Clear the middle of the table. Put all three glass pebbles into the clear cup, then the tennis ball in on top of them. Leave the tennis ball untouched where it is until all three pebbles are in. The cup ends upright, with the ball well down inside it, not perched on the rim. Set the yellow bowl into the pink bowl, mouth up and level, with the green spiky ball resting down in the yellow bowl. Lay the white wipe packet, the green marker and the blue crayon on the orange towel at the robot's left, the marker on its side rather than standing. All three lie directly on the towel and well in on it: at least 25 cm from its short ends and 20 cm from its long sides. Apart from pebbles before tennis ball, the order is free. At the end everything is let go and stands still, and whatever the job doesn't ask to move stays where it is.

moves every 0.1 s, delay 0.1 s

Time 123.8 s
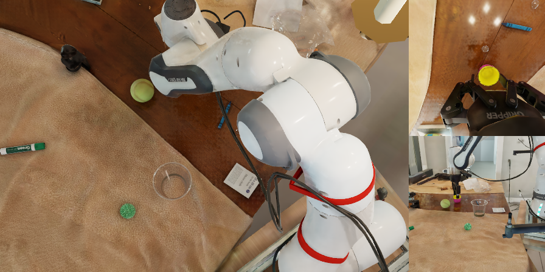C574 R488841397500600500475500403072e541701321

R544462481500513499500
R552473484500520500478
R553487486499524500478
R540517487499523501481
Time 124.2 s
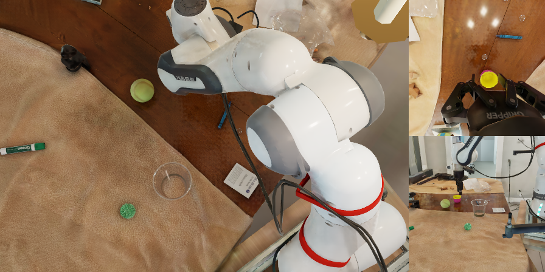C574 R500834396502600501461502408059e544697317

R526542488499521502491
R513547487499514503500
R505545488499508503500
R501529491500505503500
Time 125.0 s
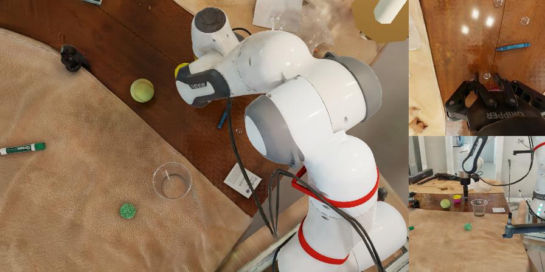C574 R507849393503600500446501416050e544701321

R500498497500502503500
R500498496
R501498496
R502498497
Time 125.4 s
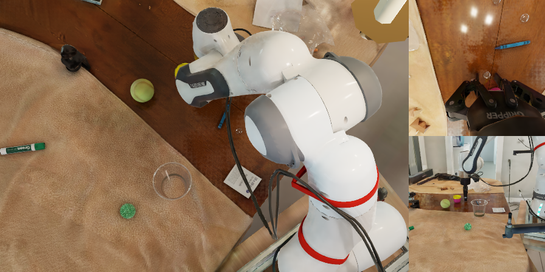C574 R506849393501600500444500417050e544701321

R502497497
R501497498
R501497499
R500498500
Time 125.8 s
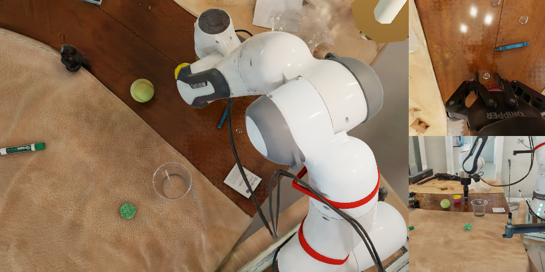C574 R507849392500600500444500417050e544700321

hold
hold
R498501499
hold
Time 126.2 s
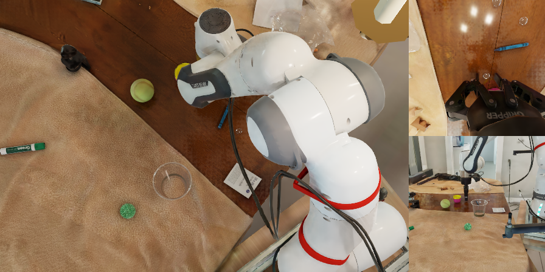C574 R507848392500600500445500417050e545700320

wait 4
R501505501
R501509501
R501509501
R500508501
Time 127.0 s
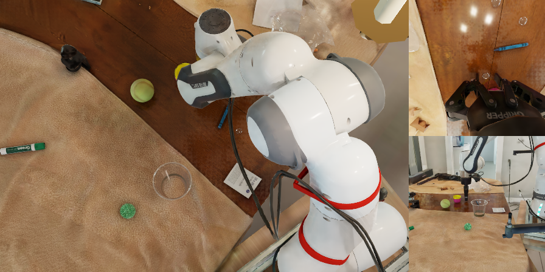C574 R507848392500600500445500417050e545700320

R499507502
R499506502
R498505503501500500460
R498505503501500500460
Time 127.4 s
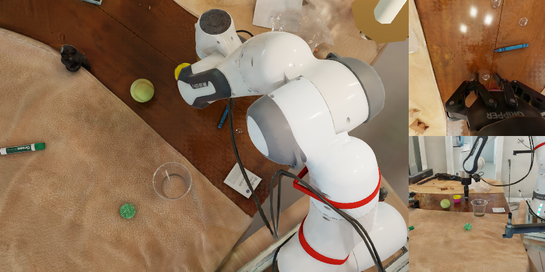C574 R507849392500600499445499417049e545700321

R498505503501500500460
R498504503500500500463
R499503503500500500473
R499503501500500499481
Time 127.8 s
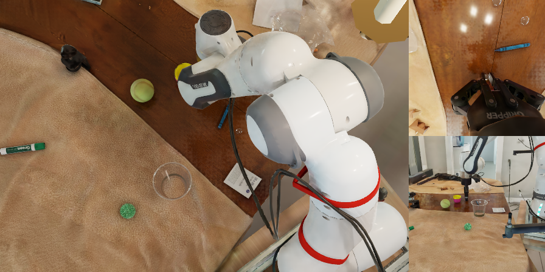C574 R507850392500600500445500417020e544700321

R499503501500500499481
R499503501500500499481
R499503501
R499503501
R499503501
R500503501
R502495495
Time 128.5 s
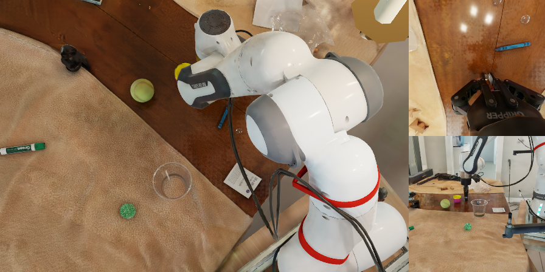C574 R507850392500600500445500417020e544700321

R505487489
R502473471
R498459453
R493444435
R491432424
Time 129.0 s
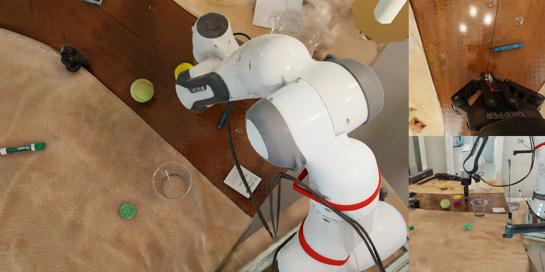C574 R504847386500600499445499416020e545697315

R491427419
R494427418
R496430418
R496434418
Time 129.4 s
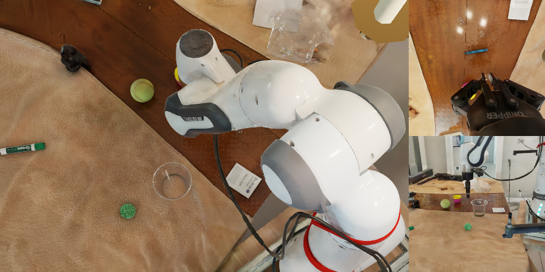C574 R497832369500600499446499416020e549688300

R496437419
R495439420
R494444420
R492449421
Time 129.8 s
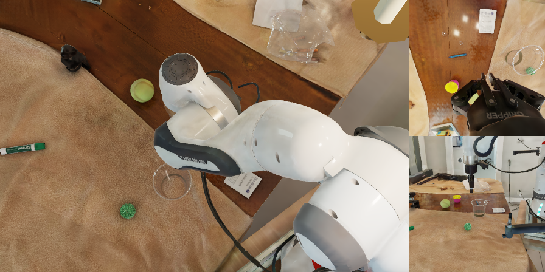C574 R490817348501600499447499416020e557682281

R489464425501503501490
R487478431501503501490
R492505445
R497527458
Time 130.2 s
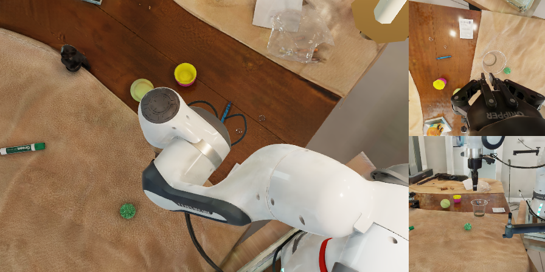C574 R481807327500600499447499415020e564681268

R505535474
R509537485
R510525493
R508513497
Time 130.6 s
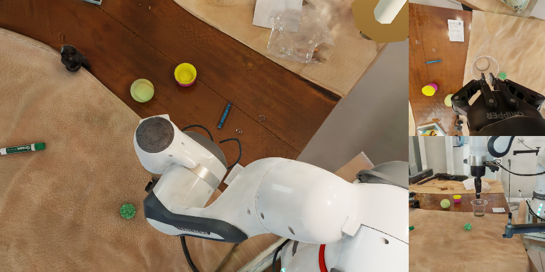C574 R480817318501600499446499416020e561681268

R507503499
R506498500
R506496500
R506496500
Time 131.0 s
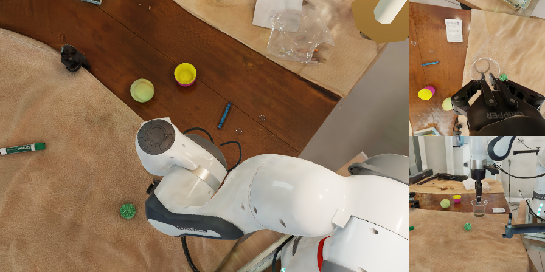C574 R480819318501600498446499416020e559681270

R507496500
R507496500
R506496500
R504497500
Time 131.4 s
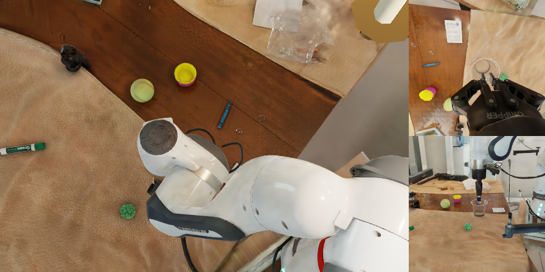C574 R481819318500600499444499417020e560681269

R502498500
hold
hold
hold
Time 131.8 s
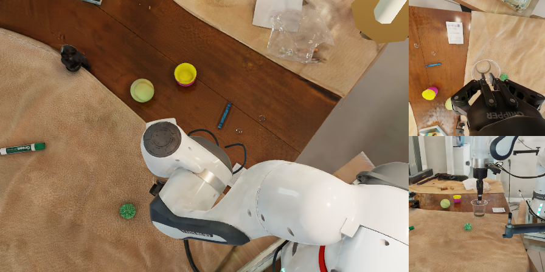C574 R482818318500600500444500417020e562681268

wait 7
R496510500
R494518501
R495533501
R498545501
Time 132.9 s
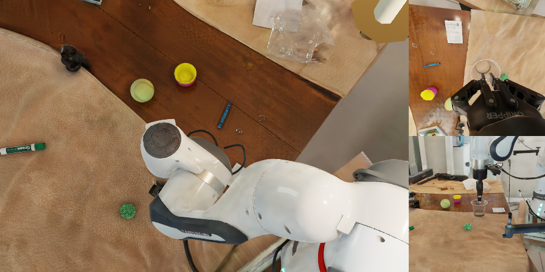C574 R481821318499600500444499417020e559681271

R502543501
R505537501
R504523501
R502511502
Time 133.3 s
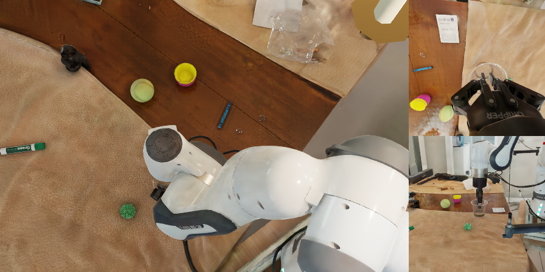C574 R481831317499600498444498417020e552682278

R501503502502498499514
R501500503503498499506
R501499503503499499506
R502500502
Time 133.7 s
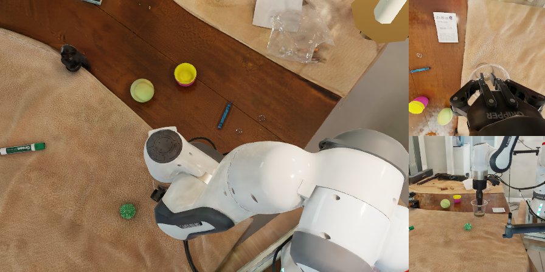C574 R481833317499600499444498417025e550683280

R504501501
R503501501
R503501501
R503501500
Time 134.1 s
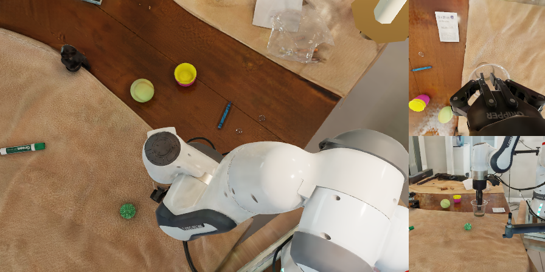C574 R481833318500600500444500417025e550683280

R503501500
hold
R504493498
R506485497
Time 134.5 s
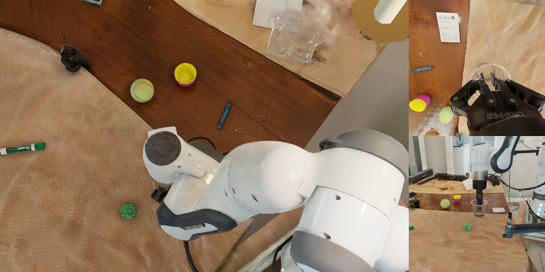C574 R482833318500600500444500417025e551683279

R508475497
R509465496
R510445499
R512430501
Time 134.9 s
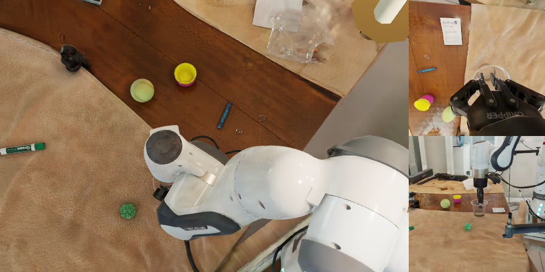C574 R484828319502600500443502418025e556682274

R518428510499498502525
R522431518499497503525
R529456532498497504523
R535481542497497504513
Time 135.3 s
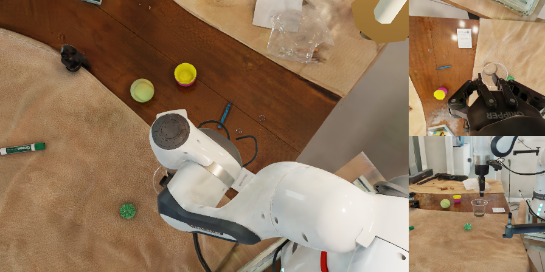C574 R490813324503600502443504418042e566681263

R543510550497498503500
R549530554497497501500
R550543556498497501500
R548551556498497501500
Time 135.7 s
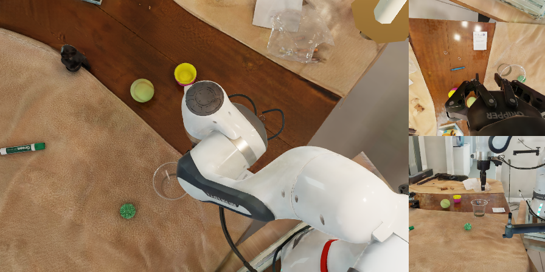C574 R507815340501600502442502418051e568681266

R543560552498497501500
R540567550498496501500
R530571538498496501500
R522573528498496500500
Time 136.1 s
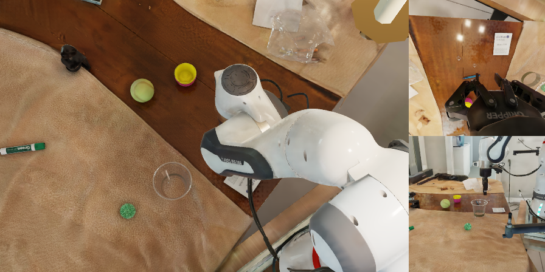C574 R521832353500600501442501418051e560682283

R512560518499497500500
R505547512499497500500
R500527511
R499512512501497500500
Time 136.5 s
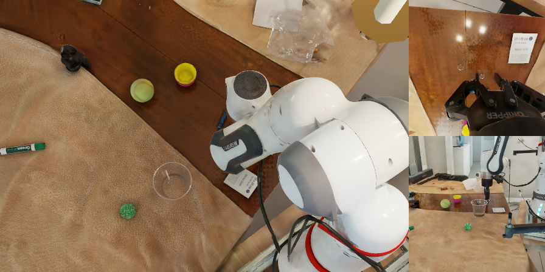C574 R525847353501600499443499418051e553686299

R498503513501497501500
R498498513502497501500
R499498512
R499498511
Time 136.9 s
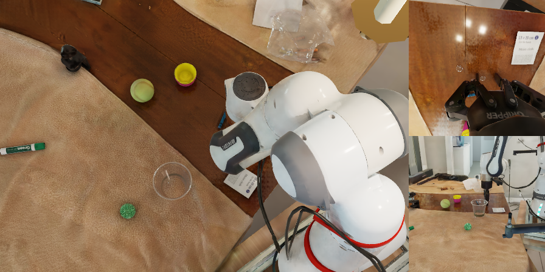C574 R525849354500600499444499417051e552688303

R500499509
R500500506
R500501503
hold
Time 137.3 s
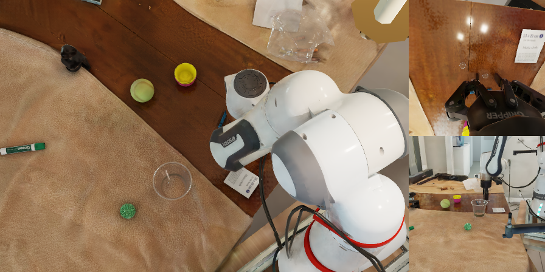C574 R525849357500600500445500416051e552688303

hold
hold
hold
hold
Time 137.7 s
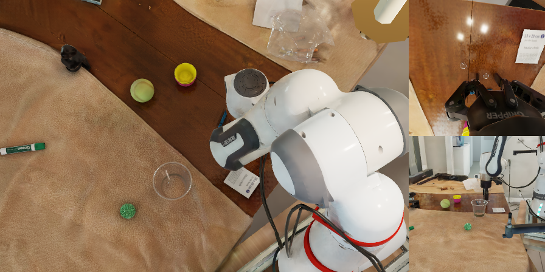C574 R525849357500600500445500416051e552688304

hold
hold
hold
hold
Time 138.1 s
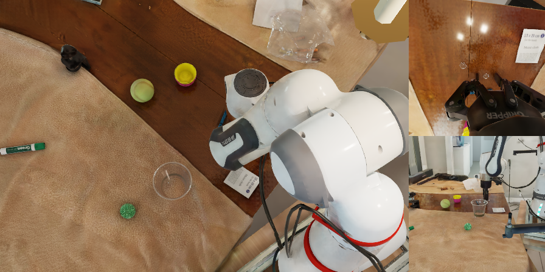C574 R525849357500600500445500417051e552688304

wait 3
R502502501500501500500
R503504501
R503504501
R502504501
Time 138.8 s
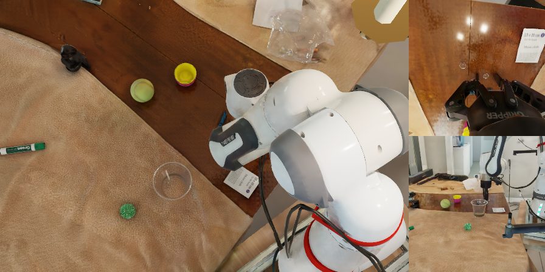C574 R525849357500600500445500417051e551688304

R501503501
R501502501
R501501501500501500460
R501501501500501500460
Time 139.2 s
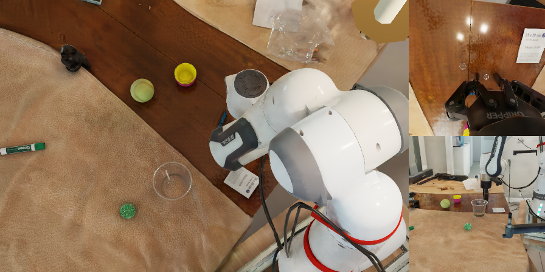C574 R525850357500600500444500417049e551689304

R501501501500500500460
R501501500500500500463
R501502499499500499473
R502502499499500499483
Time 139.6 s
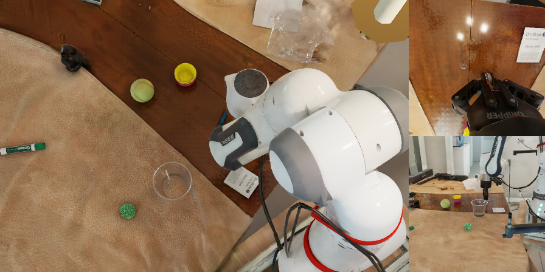C574 R525850357500600501444500417017e551689304

R502502499499500499484
R502502499499500499484
R502502499
R502502499
R502502499
R501502499
R503495495
R504487490
R495471479
R485454469499501499490
R471438460501502500490
R460426453502503501490
